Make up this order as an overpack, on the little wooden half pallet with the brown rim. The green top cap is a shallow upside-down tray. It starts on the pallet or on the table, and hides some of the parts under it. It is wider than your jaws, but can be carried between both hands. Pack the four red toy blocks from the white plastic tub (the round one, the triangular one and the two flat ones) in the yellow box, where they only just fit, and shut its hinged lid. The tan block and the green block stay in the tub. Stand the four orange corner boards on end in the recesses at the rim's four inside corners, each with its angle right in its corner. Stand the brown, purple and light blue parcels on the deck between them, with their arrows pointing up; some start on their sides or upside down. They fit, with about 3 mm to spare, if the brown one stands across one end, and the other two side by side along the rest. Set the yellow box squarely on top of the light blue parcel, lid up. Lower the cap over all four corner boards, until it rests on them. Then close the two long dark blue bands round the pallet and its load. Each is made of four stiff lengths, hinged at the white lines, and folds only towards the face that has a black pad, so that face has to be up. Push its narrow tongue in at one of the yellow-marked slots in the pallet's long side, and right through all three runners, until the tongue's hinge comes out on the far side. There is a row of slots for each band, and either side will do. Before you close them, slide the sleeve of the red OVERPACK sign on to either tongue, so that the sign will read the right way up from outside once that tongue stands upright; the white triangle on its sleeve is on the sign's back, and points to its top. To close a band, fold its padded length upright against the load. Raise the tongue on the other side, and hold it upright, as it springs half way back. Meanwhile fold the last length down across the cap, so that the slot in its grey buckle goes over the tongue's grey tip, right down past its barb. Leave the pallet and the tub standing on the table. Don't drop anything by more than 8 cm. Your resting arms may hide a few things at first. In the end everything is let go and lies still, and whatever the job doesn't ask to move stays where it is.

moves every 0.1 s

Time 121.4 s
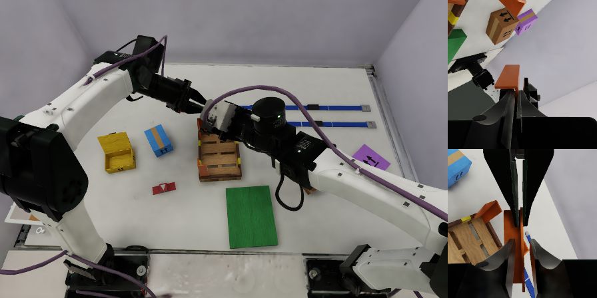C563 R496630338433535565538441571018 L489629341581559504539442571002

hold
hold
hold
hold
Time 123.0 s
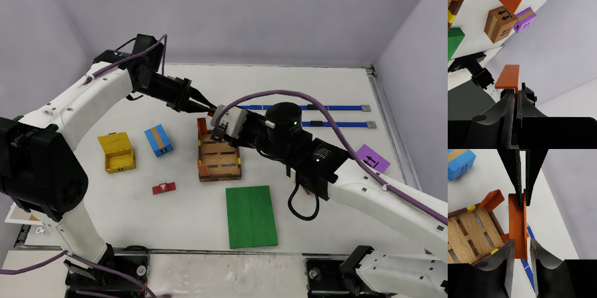C563 R502627332433536565538441572019 L489628341581558504539441571003

R507496497 L500502500
R505499498 L499502500
R504502500
R503503500
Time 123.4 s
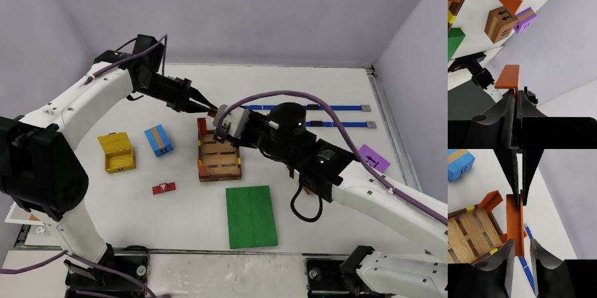C563 R503625331433535565539441571019 L489628341581558503539441571003

R503503500
R503503500
R503503500
R502501500
hold
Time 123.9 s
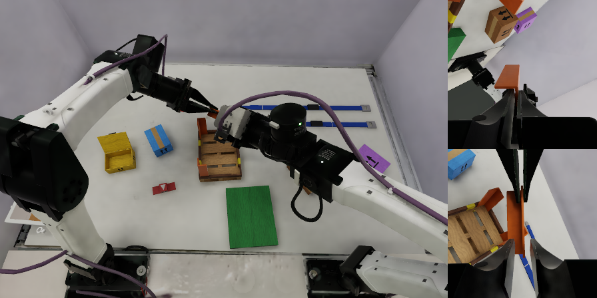C563 R503627331433536565538442572019 L489629341581558503539441571003

hold
hold
hold
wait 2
R510499492494502507508 L501501490511512504499
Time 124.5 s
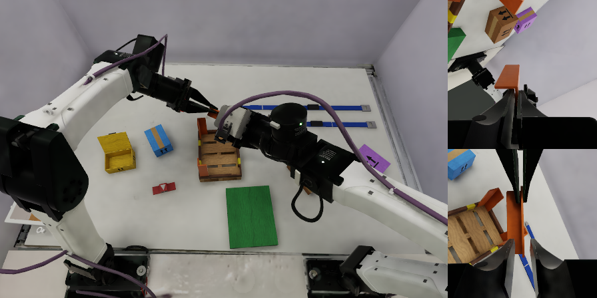C563 R504626331433536565538442572020 L489629340581558503540441570003

R520498483487504514508 L502501481522525507499
R537493483480509527526 L504503477532535509499
R547487487476514537521 L506505476537540509499
R555497489469518539535 L505510476538541510499
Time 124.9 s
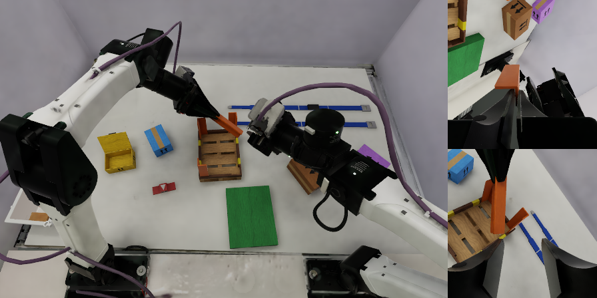C563 R518625327434530568558463573049 L491628336579561495559428537003

R556507488465518539522 L503512478538540511499
R553510487464516539535 L502513481539540512499
R553512485463515539522 L502512483540540512499
R552511485463515539518 L502508484542540511499
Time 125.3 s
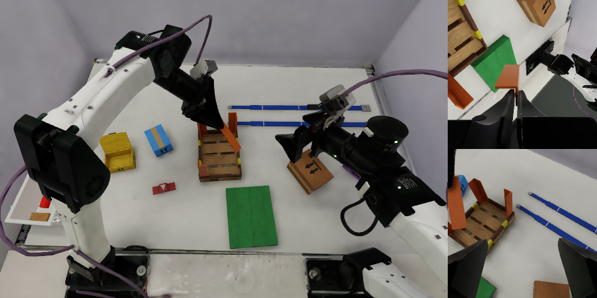C563 R539625324441526576580508560087 L495630330572569489567428485003

R551510485464515540505 L501504485543539511499
R552508488466515539500 L501508488543539511499
R553507491467515539500 L502508491543539510499
R548509494474514531500 L504502493545539509499
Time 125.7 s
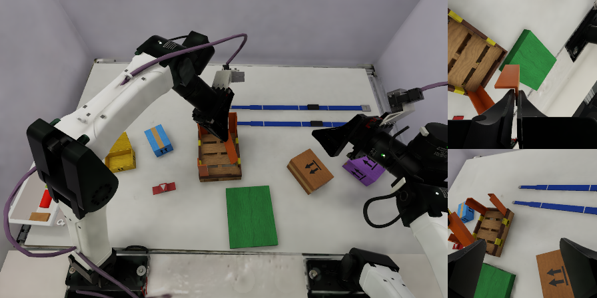C563 R561626322451526583581549532091 L498635324562578488556445438003

R542510496480513523500 L504497495547539508499
R521505497488506514500 L505493495548538507499
R506501498493501509500 L506491496548537506499
R497495500498498505500 L508496496544533505499
